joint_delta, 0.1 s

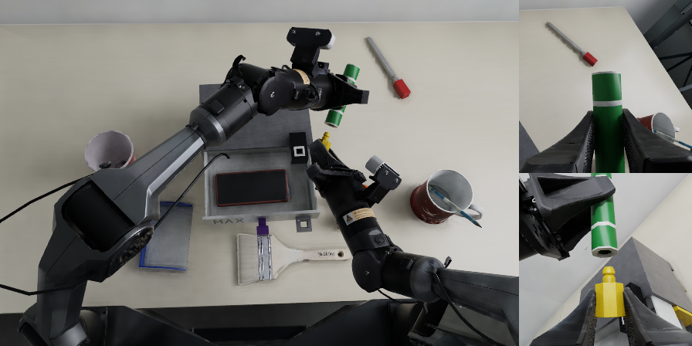R joints 54 80 -15 47 -55 32, 287 -133 204, 94 27 -19, 1 -61 -79, 23. L joints -45 125 -112 -29 36 -7, 383 -173 245, 36 -71 -61, -50 -70 51, 24. Camera -3 -2 848, 36 -3 -93, -3 -100 2

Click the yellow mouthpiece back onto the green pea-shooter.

R500499493502498491489 L500500500500500500488
